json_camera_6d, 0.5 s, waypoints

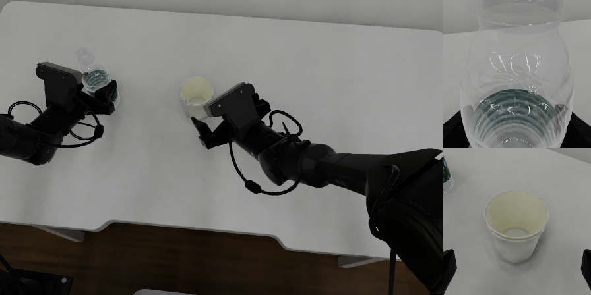R -8 -74 683, -48 -43 76, 83 -52 23, 95. L -269 -144 736, 29 -65 70, 95 28 -13, 59. Camera 694, 0 -40 -92
{"right": {"position": [-0.008, -0.074, 0.683], "rotation": [-0.296, -0.741, -0.603, 0.826, -0.515, 0.227], "gripper": 0.095}, "left": {"position": [-0.269, -0.144, 0.736], "rotation": [0.111, -0.703, -0.702, 0.951, 0.280, -0.131], "gripper": 0.059}}

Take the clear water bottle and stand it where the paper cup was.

{"right": {"position": [-0.008, -0.074, 0.682], "rotation": [-0.295, -0.741, -0.603, 0.827, -0.514, 0.227], "gripper": 0.096}, "left": {"position": [-0.270, -0.143, 0.741], "rotation": [0.112, -0.713, -0.692, 0.952, 0.277, -0.131], "gripper": 0.055}}
